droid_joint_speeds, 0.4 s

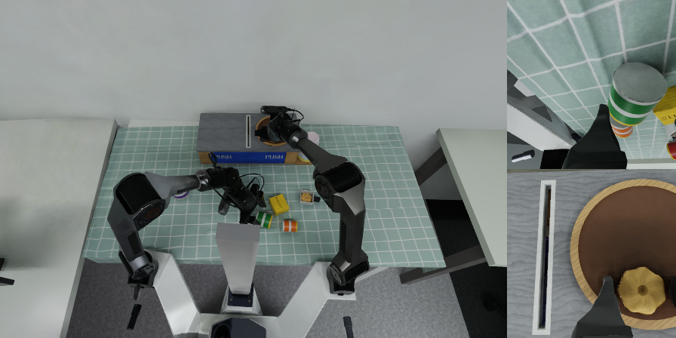R joints 30 116 -94 -18 46 37, 468 -94 125, 49 2 -87, 2 -100 -1, 52. L joints -47 105 -61 -40 41 -96, 181 -48 63, -13 -49 -86, 97 -26 0, 64. Camera -162 -24 914, 52 0 -85, 3 -100 2

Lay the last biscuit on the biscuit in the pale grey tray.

[0.00, 0.00, -0.01, 0.01, 0.01, -0.01, 1.00, 0.00, 0.00, 0.00, 0.00, 0.00, 0.00, 0.37]
